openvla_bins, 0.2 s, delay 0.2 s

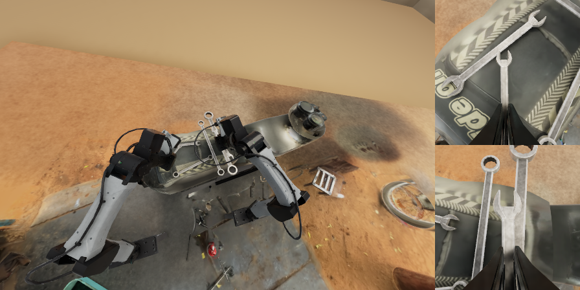R 12 -30 677, -37 -12 92, 88 -35 31, 13. L -201 45 618, 15 -3 99, 87 47 -12, 6. Camera 643, 13 -46 -88

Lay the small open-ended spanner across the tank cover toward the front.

128 128 128 128 128 128 0 115 130 129 133 104 84 0
